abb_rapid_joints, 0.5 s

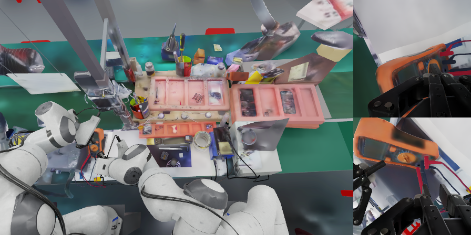R joints -87 -42 142 -109 -51 201 4, 283 356 130, 32 65 -69, -69 -34 -64, 21. L joints 17 -10 -6 -151 -12 133 -50, 380 406 142, -11 -15 -98, -93 36 4, 0. Camera 75 -38 1141, 40 0 -92, -3 -100 -1
T_ROB_R: MoveAbsJ [-86.5,-42.2,142.3,-108.7,-50.7,201.5,3.6], vmax, fine, tool0;
T_ROB_R: g_MoveTo 21.1;
T_ROB_L: MoveAbsJ [17.1,-9.6,-5.7,-150.6,-12.1,133.4,-49.7], vmax, fine, tool0;
T_ROB_L: g_MoveTo 0.0;

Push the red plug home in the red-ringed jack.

T_ROB_R: MoveAbsJ [-85.2,-41.3,141.1,-110.1,-49.8,201.2,3.4], vmax, fine, tool0;
T_ROB_L: MoveAbsJ [16.6,-10.7,-5.2,-151.6,-11.8,134.0,-49.8], vmax, fine, tool0;
